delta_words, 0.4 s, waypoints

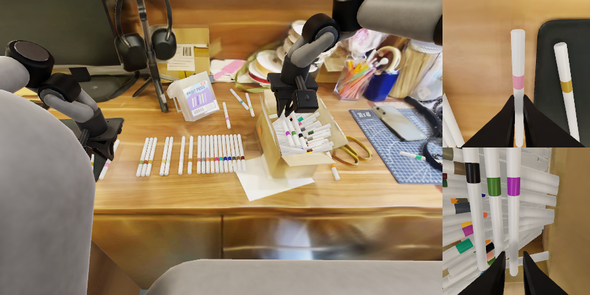R 156 333 452, -4 100 0, -100 -4 -5, 16. L -290 417 379, -1 100 -2, -100 -1 -3, 8. Base. Camera 441, 0 71 70, 100 0 0

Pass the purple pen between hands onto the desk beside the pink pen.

R left 1 down 5 tipaway 0 close 1 L right 3 down 4 away 3 tipaway 1 close 8
